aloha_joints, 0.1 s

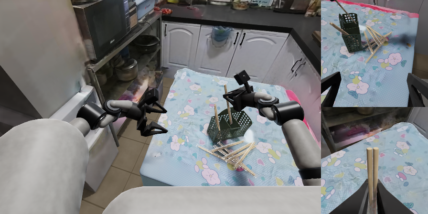R joints 10 33 11 -126 8 38 -41, 577 -229 276, 73 47 -49, 59 -80 10, 10. L joints 2 52 -13 -129 18 16 -64, 433 43 283, 1 -89 -45, -100 0 -1, 89. Torso joints 623. Base. Camera 64 58 730, 70 0 -71, 0 -100 0
[0.039, 0.906, -0.220, -2.245, 0.309, 0.271, -1.119, 0.99, 0.179, 0.574, 0.200, -2.195, 0.140, 0.671, -0.718, 0.11, 0.623, 0.000, 0.000, 0.000]

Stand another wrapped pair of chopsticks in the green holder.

[0.039, 0.906, -0.220, -2.245, 0.309, 0.271, -1.119, 0.99, 0.179, 0.476, 0.207, -2.175, 0.159, 0.701, -0.639, 0.04, 0.623, 0.000, 0.000, 0.000]
